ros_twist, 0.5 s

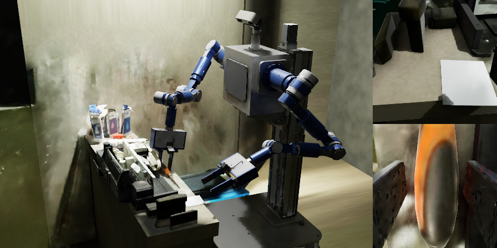R 461 61 19, 20 15 -97, 97 9 21, 42. L 383 396 83, 92 0 -38, -1 -100 -3, 86. Camera 940 1678 841, -32 -88 -34, -94 34 0

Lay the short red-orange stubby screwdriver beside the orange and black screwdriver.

right_twist: {linear: {x: -0.005, y: -0.016, z: 0.029}, angular: {x: 0.01, y: 0.00, z: -0.03}}
right_gripper: {position: 0.041}
left_twist: {linear: {x: 0.000, y: 0.000, z: 0.000}, angular: {x: 0.00, y: 0.00, z: 0.00}}
left_gripper: {position: 0.086}
